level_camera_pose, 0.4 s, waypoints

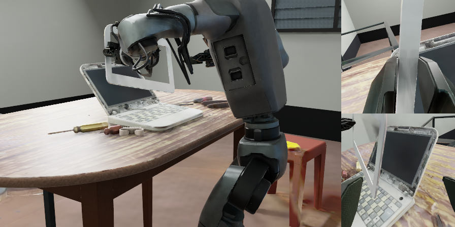R 68 82 1272, -95 6 -31, -29 20 94, 81. L -174 47 1042, -67 0 74, 73 21 65, 18. Camera 253, 0 21 98, 100 0 0
R517521568405506469471520594081 L457512511433500574573521565018

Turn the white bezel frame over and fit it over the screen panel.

R518519570405505468468501595082 L451528513422528556559503581000
